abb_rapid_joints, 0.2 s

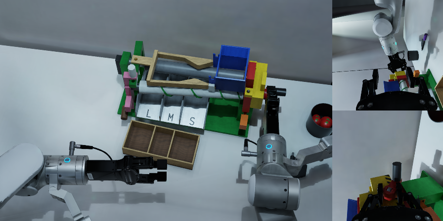R joints 29 11 -25 -79 104 -20 -27, 679 -155 131, 96 2 -27, -26 -6 -96, 24. L joints -49 50 68 -80 45 -51 25, 452 54 176, 14 -99 0, 1 0 -100, 51. Camera 103 -15 1043, 48 8 -87, 15 -99 0
T_ROB_R: MoveAbsJ [28.7,10.7,-25.1,-78.8,104.1,-20.2,-27.3], vmax, fine, tool0;
T_ROB_R: g_MoveTo 24.1;
T_ROB_L: MoveAbsJ [-49.2,49.7,68.2,-79.6,45.2,-50.7,25.1], vmax, fine, tool0;
T_ROB_L: g_MoveTo 51.5;

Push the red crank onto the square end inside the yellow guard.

T_ROB_R: MoveAbsJ [28.7,10.8,-25.1,-78.9,104.3,-20.0,-27.3], vmax, fine, tool0;
T_ROB_R: g_MoveTo 0.0;
T_ROB_L: g_MoveTo 51.8;
